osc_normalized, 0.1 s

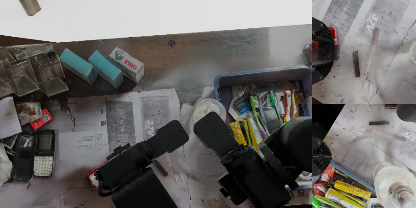R 160 -111 111, 0 0 -100, 54 -84 0, 0. L 200 96 39, 0 -1 -100, -88 -48 0, 35. Camera 170 44 916, 20 -2 -98, -8 -100 0

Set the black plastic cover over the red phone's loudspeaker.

[0.000, 0.000, 0.000, 0.000, 0.000, 0.000, 1.00, 0.017, 0.032, -0.008, 0.001, -0.001, 0.010, 0.54]
